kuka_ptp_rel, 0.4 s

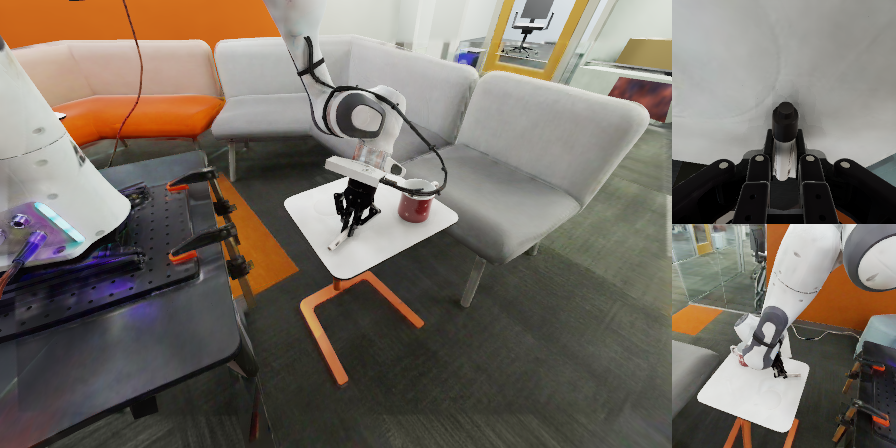R joints 23 65 -22 -100 13 133 -33, 484 -42 15, -44 -23 -87, 47 -88 0, 17. Camera 237 -488 503, 32 67 -67, 90 -44 -1

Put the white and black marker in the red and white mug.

PTP_REL {A1 -1.08, A2 -9.47, A3 0.26, A4 -7.50, A5 1.37, A6 4.82, A7 -7.14}
GRIP(0.0)
